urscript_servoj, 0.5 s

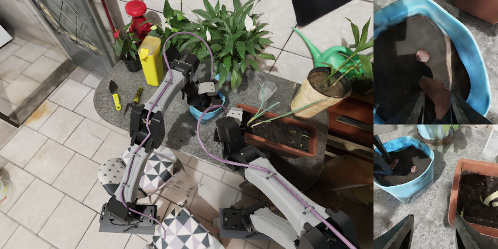R joints 29 69 39 -12 28 22, 331 -138 181, 81 -9 -58, -11 -99 1, 42. L joints -22 147 143 -72 27 57, 474 -44 118, 2 -50 -87, -99 -12 5, 26. Camera -15 14 832, 46 1 -89, 4 -100 1
servoj([0.4992, 1.1995, 0.6865, -0.2041, 0.4839, 0.3779]) # right
rq_move(135) # right
servoj([-0.3813, 2.5607, 2.4901, -1.2644, 0.4700, 0.9960]) # left
rq_move(182) # left

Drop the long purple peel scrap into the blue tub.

rq_move(136) # right
servoj([-0.3728, 2.5225, 2.4794, -1.2344, 0.4936, 0.9884]) # left
rq_move(200) # left
